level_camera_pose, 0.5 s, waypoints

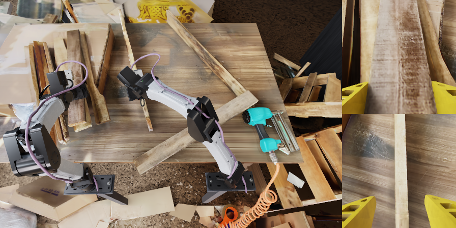R -151 746 549, -16 82 56, 96 -1 29, 59. L -460 737 555, -20 68 70, 96 0 27, 70. Camera 903, -1 87 50, 100 1 0
R462686387484582556596499529059 L385684389480568570596500527070

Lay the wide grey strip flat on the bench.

R463683387484580558596499528060 L384675392478559578596500527029
